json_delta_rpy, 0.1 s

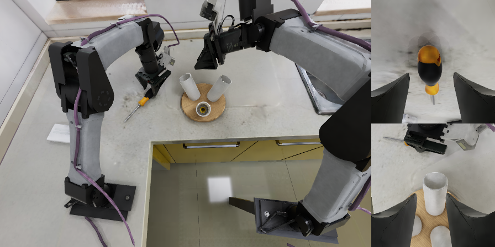R 439 22 186, 9 90 -42, 97 -18 -18, 38. L 424 225 38, -4 1 -100, -53 -85 1, 59. Camera 47 9 555, 40 8 -91, 10 -99 -5

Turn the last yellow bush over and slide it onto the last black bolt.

{"left": {"position": {"x": -1.4, "y": 0.3, "z": 14.0}, "rotation": {"roll": 0.1, "pitch": 0.3, "yaw": 0.0}, "grip": 0.69}}
